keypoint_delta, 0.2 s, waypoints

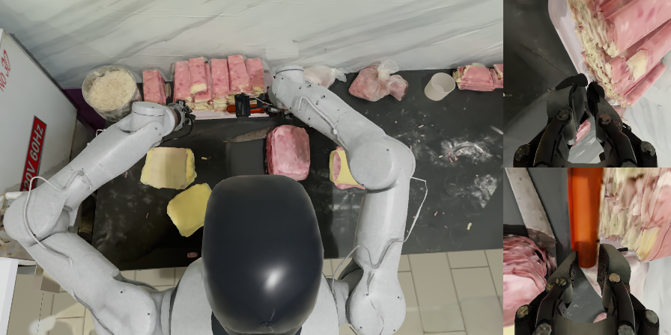R 47 981 566, -23 92 31, -9 -34 94, 22. L -201 945 521, 22 79 57, 16 -61 78, 0. Camera 1082, 0 94 34, 100 0 0

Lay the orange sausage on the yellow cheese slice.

R503489497499498508500502495 L500499500499501501499501501
